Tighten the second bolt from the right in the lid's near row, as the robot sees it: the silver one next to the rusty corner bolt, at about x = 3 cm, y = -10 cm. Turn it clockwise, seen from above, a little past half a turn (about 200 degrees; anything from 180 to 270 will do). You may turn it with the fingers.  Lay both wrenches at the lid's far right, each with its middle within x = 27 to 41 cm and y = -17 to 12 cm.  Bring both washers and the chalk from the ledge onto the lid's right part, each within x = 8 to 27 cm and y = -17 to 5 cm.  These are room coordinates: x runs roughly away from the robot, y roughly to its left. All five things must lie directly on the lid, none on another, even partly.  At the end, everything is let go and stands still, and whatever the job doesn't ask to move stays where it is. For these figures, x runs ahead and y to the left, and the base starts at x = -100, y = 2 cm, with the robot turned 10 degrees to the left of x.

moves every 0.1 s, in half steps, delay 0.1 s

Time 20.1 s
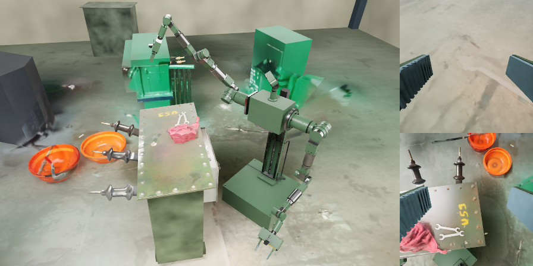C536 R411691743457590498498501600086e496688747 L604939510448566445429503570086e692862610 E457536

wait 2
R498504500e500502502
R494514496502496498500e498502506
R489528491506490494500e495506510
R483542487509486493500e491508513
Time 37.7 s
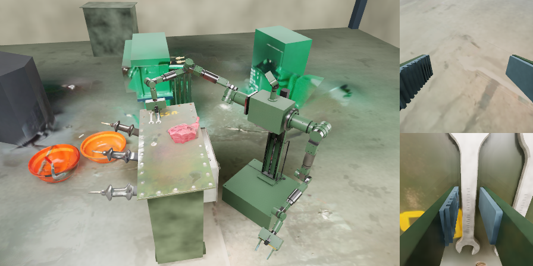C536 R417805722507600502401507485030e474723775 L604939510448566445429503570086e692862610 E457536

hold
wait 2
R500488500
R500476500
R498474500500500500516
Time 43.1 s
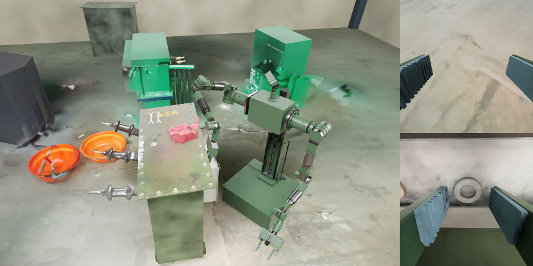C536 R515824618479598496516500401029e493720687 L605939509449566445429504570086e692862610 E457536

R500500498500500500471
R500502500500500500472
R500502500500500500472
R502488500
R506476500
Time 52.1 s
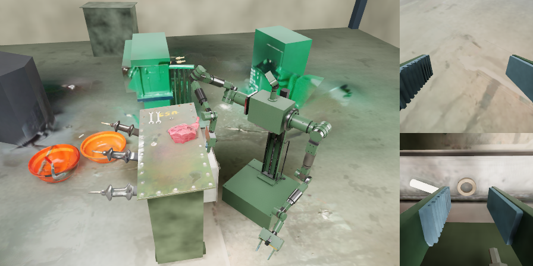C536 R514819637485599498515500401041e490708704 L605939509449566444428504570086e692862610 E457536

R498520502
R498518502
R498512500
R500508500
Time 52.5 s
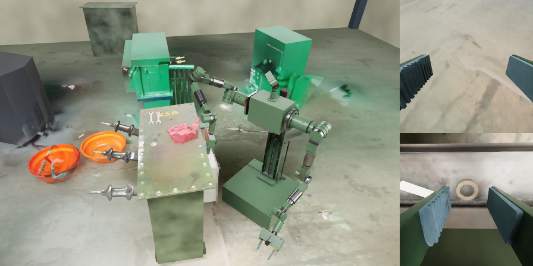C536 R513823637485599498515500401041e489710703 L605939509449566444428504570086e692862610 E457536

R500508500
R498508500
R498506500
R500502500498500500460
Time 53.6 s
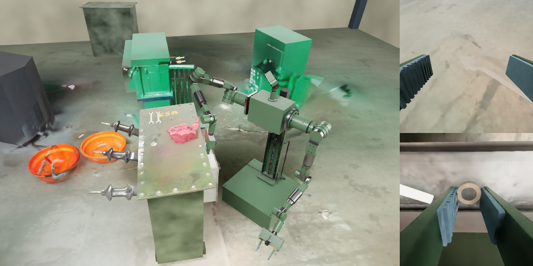C536 R513823638485599497515500401025e489710703 L605939509449566444428504570086e692862610 E457536

R504472500
R502482500
R500494500
hold
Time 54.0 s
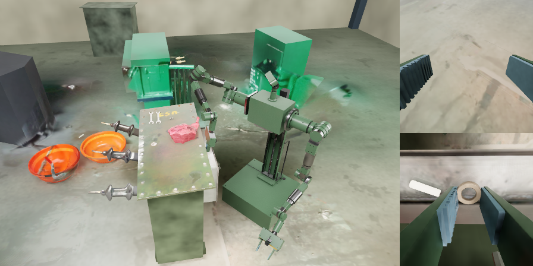C536 R514819638485599497515499401025e490707705 L605939509449566444428504570086e692862610 E457536

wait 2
R500480524504502502490e505484512
R502428588516506507490e518444551
R505376657527512512490e535410597
R510354691531516516490e547402622
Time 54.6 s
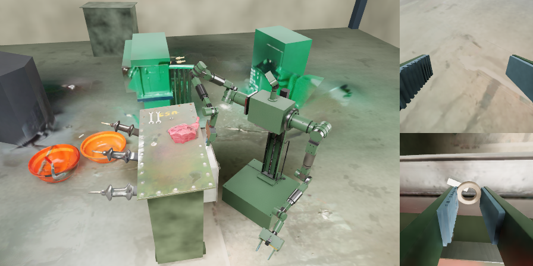C536 R514804657481598510510512401025e493699715 L605939509449566444428504570086e692862610 E457536

R517370682527514516490e549420620
R513418623517508511490e534452583
R505468546506502504490e516482533
R499494508
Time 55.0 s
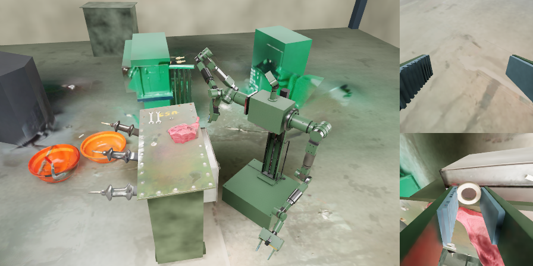C536 R517786683474593525502526403025e500686732 L605939509449566444429504570086e692862610 E457536

hold
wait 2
R484500501498508502490e495502512
R435496510490524501490e481508549
R376494526482544503490e465520600
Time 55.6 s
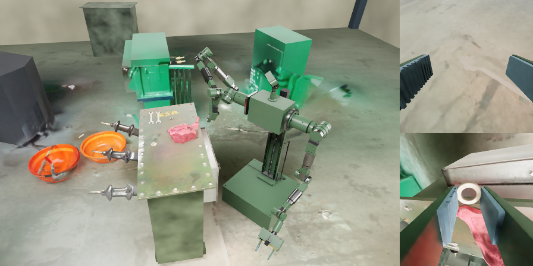C536 R514786684475594525497525403025e499687737 L604939509449566445429504570086e692862609 E457536

R334500554478560502490e456536633
R317516589478568500490e459552651
R325536616480570499490e467564652
R352550627484562497490e478570637
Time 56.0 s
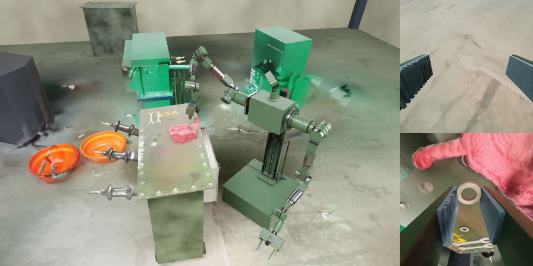C536 R474789701485597519449509415025e491696765 L605939509449566444428504570086e692862610 E457536

R393552614490548497490e486562607
R442538574494530498490e493542564
R482516529498512498490e498516524
R498504506
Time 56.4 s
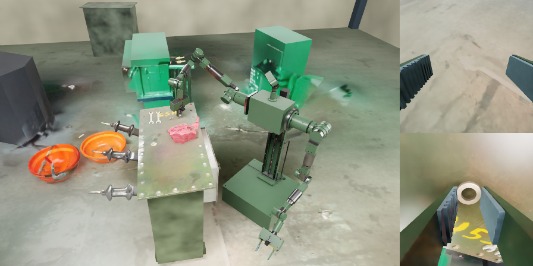C536 R459797719491598517429506429025e489706783 L604939509449566445429504570086e692862610 E457536

hold
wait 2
R500510500
R502520500
R502522500
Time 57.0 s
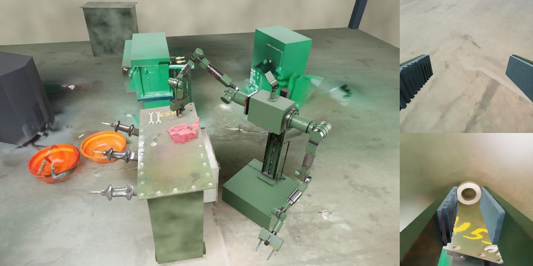C536 R459798719491598517429505430025e488706783 L604939509449566445429504570086e692862609 E457536

R502520500
R500514500
R500512500
R502512500
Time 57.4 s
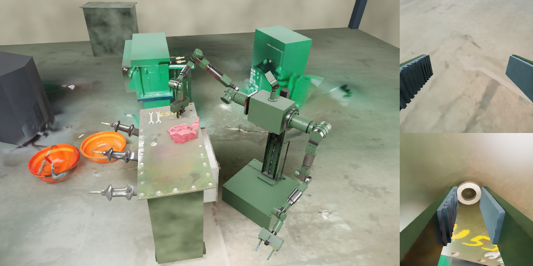C536 R459801718491598517429505430025e488707783 L604939509449566445429504570086e692862609 E457536

R502508500500498500514
R500502500500498500513
R500500500500500500507
hold
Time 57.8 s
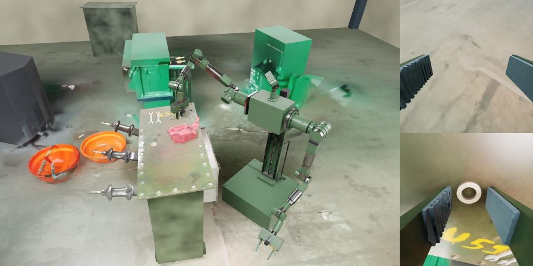C536 R459802718491598517429505430038e487707783 L604939509449566445429504570086e692862609 E457536

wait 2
R498488500
R498478500
R498474500500500500508
R498472500500500500508
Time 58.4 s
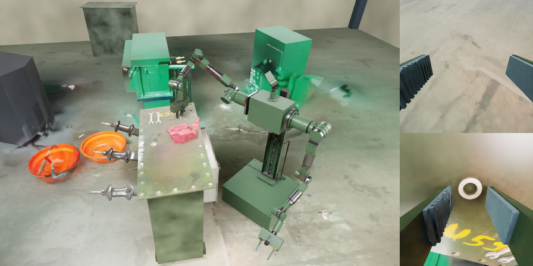C536 R459799719491598517429506430043e488706783 L604939509449566445429504570086e692862609 E457536

R498476498
R500488498
R500498500
hold
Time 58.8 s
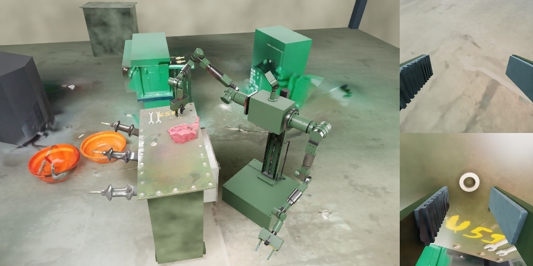C536 R459796719491598517429506430045e489705783 L604939509449566445429504570086e692862609 E457536

hold
R511492487500496502500e503494492
R541474451504484506500e505474462
R584456413509468509500e509452420
R623452394513454511500e518438389
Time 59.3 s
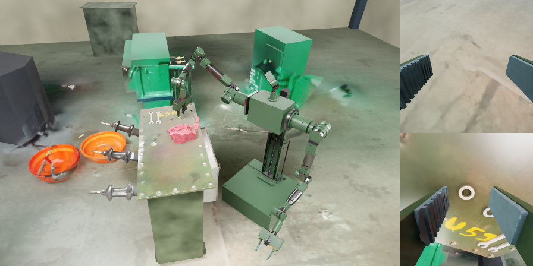C536 R468790709485597518438505422045e491700773 L604939509449566445429504570086e692862609 E457536

R653462396519446513500e527436366
R668476413523442514500e536442352
R664492441523442512500e544454355
R645504468521448511500e545468371
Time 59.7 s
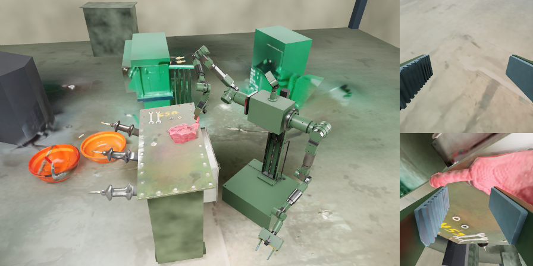C536 R503784690467592522475514404045e497688747 L604939509449566445429504570086e692862609 E457536

R611508488517458509500e539482396
R564506498512474507500e526490438
R522504500504490502500e512496477
hold
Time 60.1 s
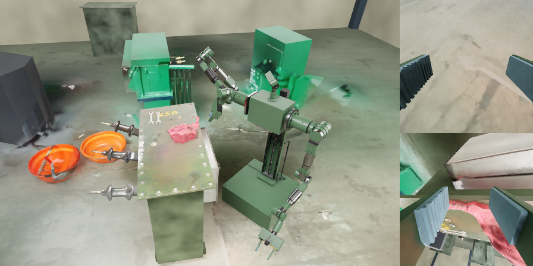C536 R518785689458588523494522403045e503685730 L604939509449566445429504570086e692862609 E457536

hold
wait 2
R496514476496504500500e500506478
R488554417488510501500e495524425
R481602360480512503500e495548371
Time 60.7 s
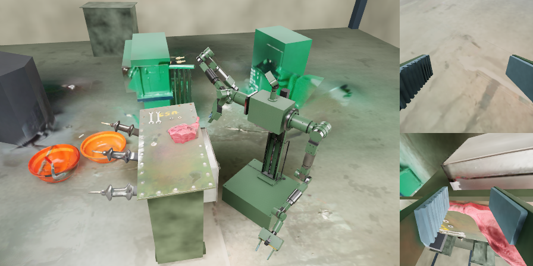C536 R517790681458589520490518402045e503688722 L604939509449566445429504570086e692862609 E457536

R481632340478512503500e496568351
R488630357480508501500e501574368
R496590410486504501500e504554414
R500538468e502522466
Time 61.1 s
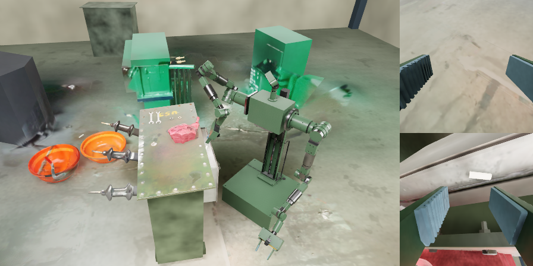C536 R514815651458590509483502401045e502698700 L604939509449566445429504570086e692862609 E457536

R500508494
hold
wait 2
R496512502500500500507
R492520503500500500507
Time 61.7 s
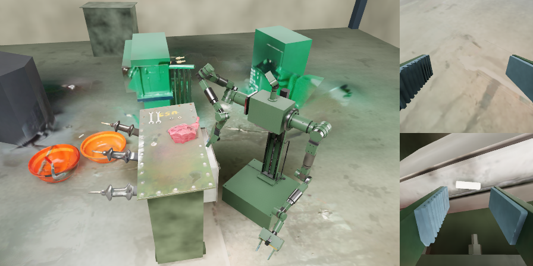C536 R514816650458590509483502401048e502701696 L605939509449566444428504570086e692862610 E457536

R492522503
R492520503
R492518501
R494516502
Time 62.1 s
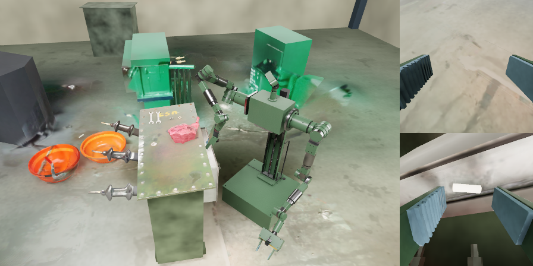C536 R512821651458590508484502401052e501703695 L605939509449566444428504570086e692862610 E457536

R496510502
R498508502
R498508502
R496506500
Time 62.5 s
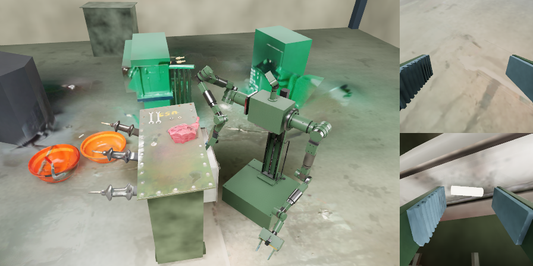C536 R511822651458590508484502401052e500704694 L605939509449566444428504570086e692862610 E457536

R498504500
R500504500500498500460
R500502500500498498460
R500500500500500498465
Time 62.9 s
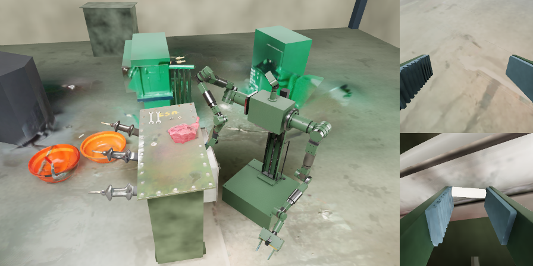C536 R511823651458590508484501401034e500704694 L605939509449566444428504570086e692862610 E457536

R500500500500500500466
R500500500500500500466
R500500500500500500466
R504490498
R510478499
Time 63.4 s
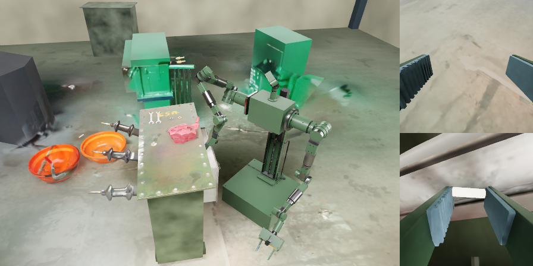C536 R511823651458591509484502401034e500704695 L605939509449566444428504570086e692862610 E457536

R510476499
R510476497
R506484498
R502494500
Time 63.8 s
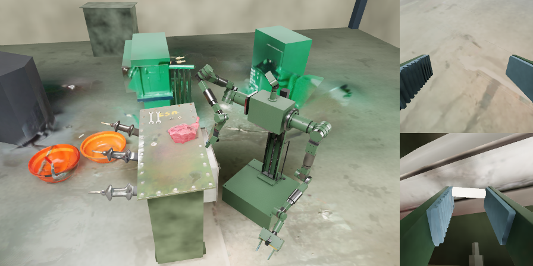C536 R513818651459591508484502401034e501702696 L605939509449566444428504570086e692862610 E457536

hold
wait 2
R498484528506502502490e503488514
R497442600520504505490e508454553
R500402672532506506490e517422599
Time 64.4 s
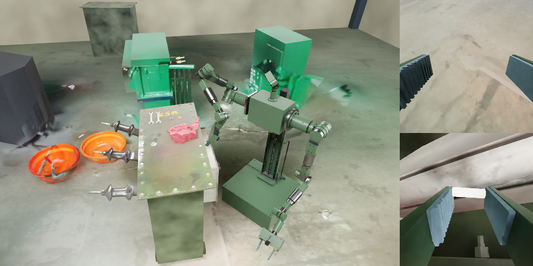C536 R513813661457589516483509402034e503697702 L605939509449566444428504570086e692862610 E457536

R505384707536508507490e525414626
R510396693534506506490e527430622
R511434629522504504490e522458582
R504474548508502503490e509484535
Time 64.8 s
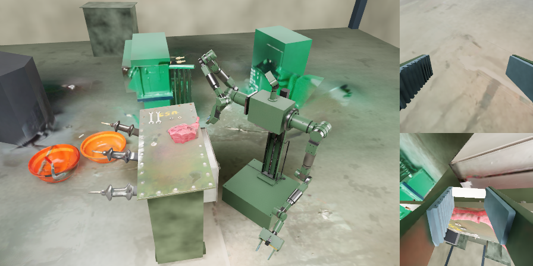C536 R515792699455581538478531407034e507684721 L605939509449566444429504570086e692862610 E457536

R500494506
hold
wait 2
R488498499496508500490e491502517
R452490501486530501490e476504554
